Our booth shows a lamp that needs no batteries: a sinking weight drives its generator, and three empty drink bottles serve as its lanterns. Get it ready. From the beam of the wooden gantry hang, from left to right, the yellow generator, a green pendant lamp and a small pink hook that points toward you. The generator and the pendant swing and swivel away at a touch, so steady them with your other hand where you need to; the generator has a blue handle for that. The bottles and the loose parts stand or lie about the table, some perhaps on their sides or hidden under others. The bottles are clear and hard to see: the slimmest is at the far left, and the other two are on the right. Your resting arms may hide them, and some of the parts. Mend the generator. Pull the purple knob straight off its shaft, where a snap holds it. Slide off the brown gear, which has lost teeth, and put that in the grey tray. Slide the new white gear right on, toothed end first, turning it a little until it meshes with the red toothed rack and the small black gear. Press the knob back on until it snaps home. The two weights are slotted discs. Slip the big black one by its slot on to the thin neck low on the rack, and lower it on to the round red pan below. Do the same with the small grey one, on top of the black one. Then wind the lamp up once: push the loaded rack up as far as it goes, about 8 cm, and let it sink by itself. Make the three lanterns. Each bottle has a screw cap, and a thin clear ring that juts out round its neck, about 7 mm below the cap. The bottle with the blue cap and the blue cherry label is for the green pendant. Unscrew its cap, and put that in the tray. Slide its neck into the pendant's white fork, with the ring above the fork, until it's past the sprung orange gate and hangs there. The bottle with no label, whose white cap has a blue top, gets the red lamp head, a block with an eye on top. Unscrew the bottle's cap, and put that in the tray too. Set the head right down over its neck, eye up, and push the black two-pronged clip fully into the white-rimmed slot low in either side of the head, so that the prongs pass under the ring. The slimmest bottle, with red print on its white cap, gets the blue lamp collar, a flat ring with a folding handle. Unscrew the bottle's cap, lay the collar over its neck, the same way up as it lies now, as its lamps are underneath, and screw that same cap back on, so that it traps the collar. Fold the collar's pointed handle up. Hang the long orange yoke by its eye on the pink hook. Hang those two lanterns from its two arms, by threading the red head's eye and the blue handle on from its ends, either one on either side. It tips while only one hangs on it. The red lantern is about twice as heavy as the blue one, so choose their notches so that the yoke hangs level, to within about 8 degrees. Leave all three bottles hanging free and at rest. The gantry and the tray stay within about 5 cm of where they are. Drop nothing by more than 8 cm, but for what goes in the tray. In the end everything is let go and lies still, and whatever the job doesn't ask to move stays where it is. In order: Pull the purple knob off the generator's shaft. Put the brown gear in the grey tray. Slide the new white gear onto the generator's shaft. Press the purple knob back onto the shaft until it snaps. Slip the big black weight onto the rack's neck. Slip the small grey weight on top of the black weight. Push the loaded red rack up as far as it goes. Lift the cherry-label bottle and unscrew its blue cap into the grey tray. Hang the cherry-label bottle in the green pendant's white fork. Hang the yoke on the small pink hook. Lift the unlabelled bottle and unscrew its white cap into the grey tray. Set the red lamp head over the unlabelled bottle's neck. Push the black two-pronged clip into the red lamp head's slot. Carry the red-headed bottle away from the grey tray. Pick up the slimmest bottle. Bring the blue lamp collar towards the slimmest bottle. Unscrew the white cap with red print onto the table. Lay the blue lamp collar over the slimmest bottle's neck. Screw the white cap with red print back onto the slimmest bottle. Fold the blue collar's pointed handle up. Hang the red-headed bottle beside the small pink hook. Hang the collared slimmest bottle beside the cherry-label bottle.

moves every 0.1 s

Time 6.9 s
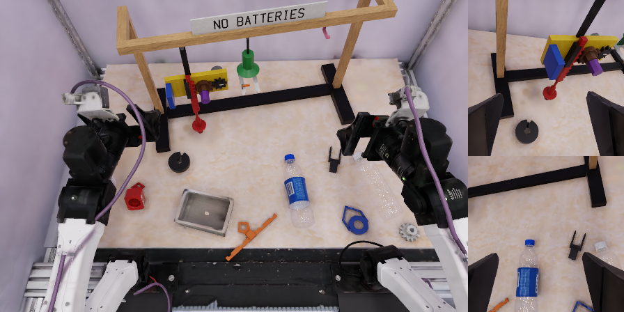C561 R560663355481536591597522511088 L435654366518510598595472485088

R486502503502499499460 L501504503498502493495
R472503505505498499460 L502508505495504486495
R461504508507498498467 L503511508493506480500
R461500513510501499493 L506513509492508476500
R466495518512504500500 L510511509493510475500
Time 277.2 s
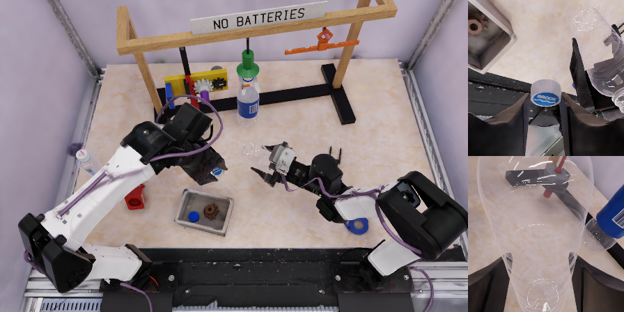C561 R503703362414504552547463580059 L478685342528590534569457558029

R509487497489493508490 L474549493501507521490
R510482498489493509490 L476547494502508521490
R510481497489492510490 L476546495503508521490
R509483497489492509490 L477544495503508520490
R510484496489492509490 L475546495503508521490
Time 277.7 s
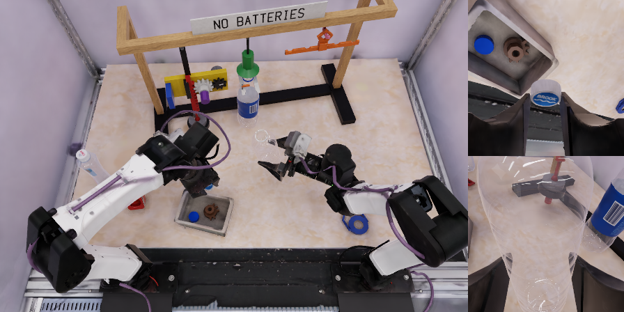C561 R508697364411500546545479587059 L470702339509594534582474550029

R509484496489492508490 L475545496503507520490
R509484496490493508490 L475544496503507520490
R506488496492494506490 L480534497502505516490
R505490495492495506490 L482529497502504515490
R505491495493495505490 L484527498502504514490
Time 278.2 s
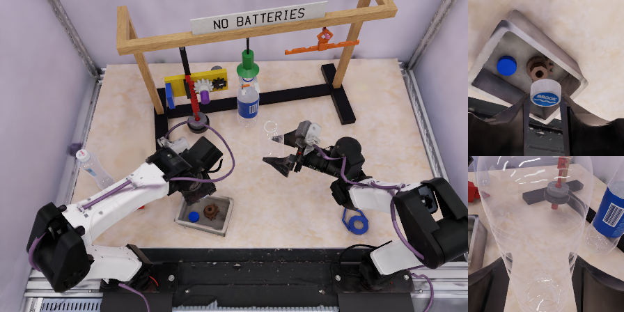C561 R511694364409498541541490591059 L465712339498593538588484544029

R505490497494496505490 L482530496500504514490
R505488498496497505490 L482529494499503514490
R504489498497497504490 L483526495499503513490
R504490498498498504490 L484524495499502512490
R504489499498498503490 L485523494499502512490
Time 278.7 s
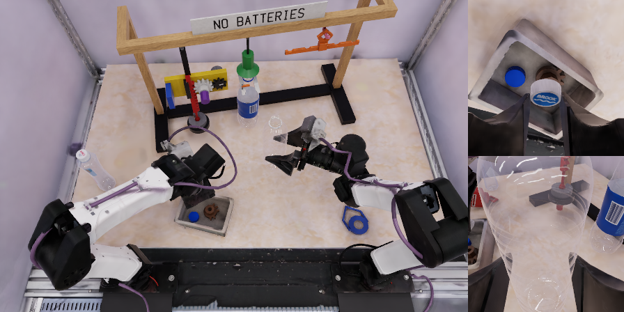C561 R512692364408496539539497592059 L463717339493592540591489541029

R504490499499499503490 L484523494498502512490
R504490500499499503490 L484522493498502512490
R504491499499499503490 L484520493498502511490
R504492499 L485518493498502510490
R503492499 L487515493498501509490
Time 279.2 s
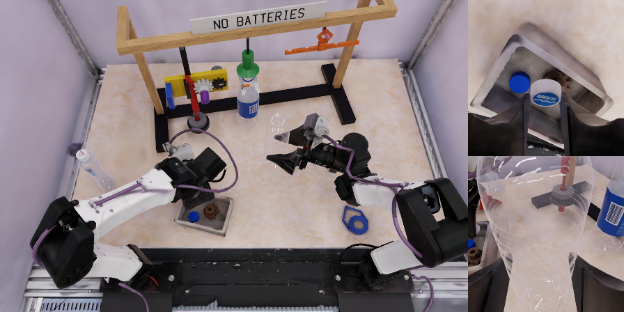C561 R513691364408496538538500592059 L462720339490591540592492539029

R502493499 L487514493498501509490
R502493500 L487514493497501508490
R502494500 L487514493497501508490
R502494500 L489512493497500507490
R501495500 L492507495498500505490
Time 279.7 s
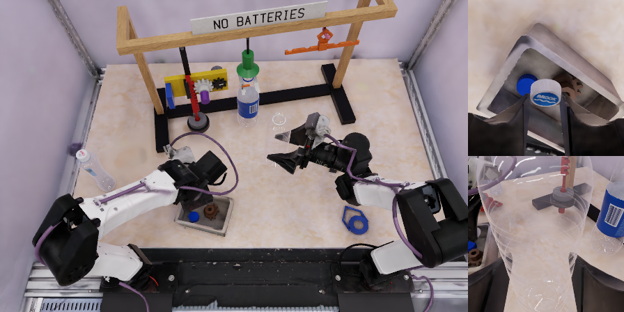C561 R513690364408495538538500593059 L460723338487591539592497539029

R501496500 L496502497499500503490
L497501498
L497500498
L498501498
L499500498
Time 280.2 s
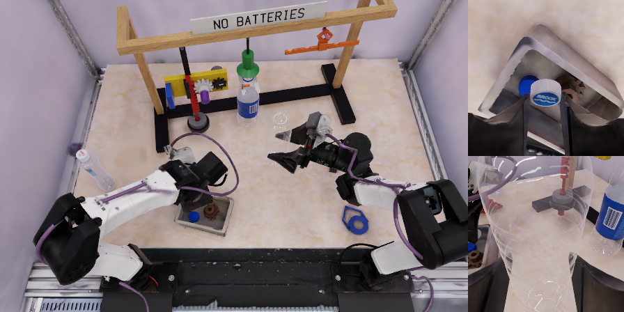C561 R513689364408494538538500593059 L459723338485591540592499538029

hold
hold
hold
hold
hold
L501500500500500499515
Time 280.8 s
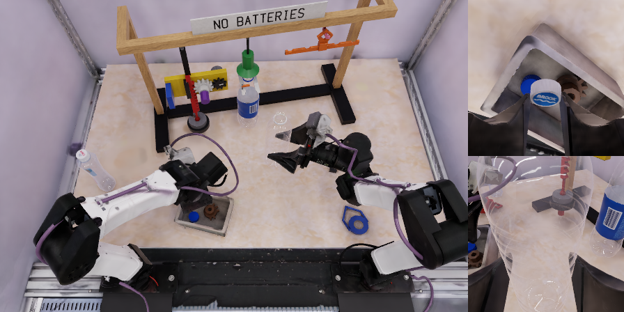C561 R513689364408494538538500593059 L459723337484591539592500538029

L501500500500500499515
L501500500500500499514
hold
hold
hold
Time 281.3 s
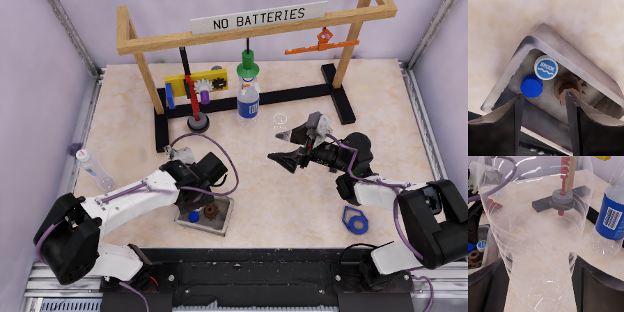C561 R513689364408494538538500593059 L459723337484591539592500538043

hold
hold
hold
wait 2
L492485501496501499520
L484471503493503498520
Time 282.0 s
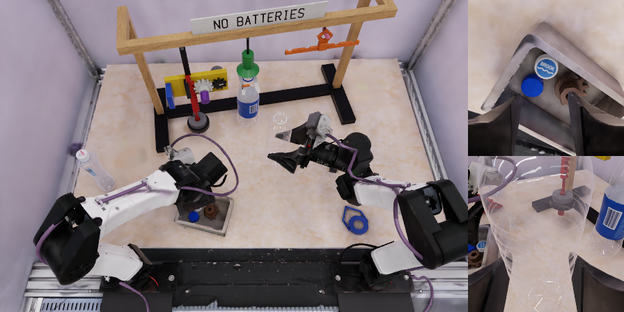C561 R513689364408494538538500593059 L459724337484591538593500538048

L473470506487505496515
L466473510484508494500
L461485507480512494500
L461493503477515494500
L463495503476517493500
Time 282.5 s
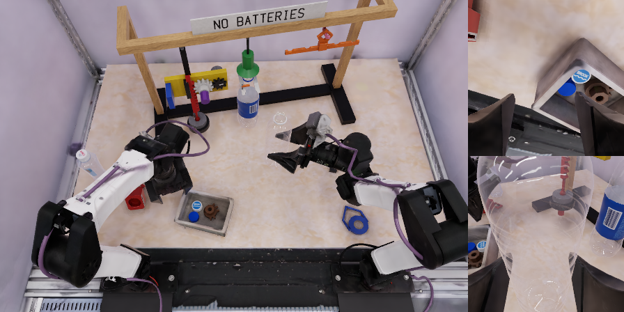C561 R513689364408494538538500593059 L442717341489598517593504538063

L465496505476518492500
L464495505477518491500
L463495505477518490500
L476494502484515492500
L478494501485514492500
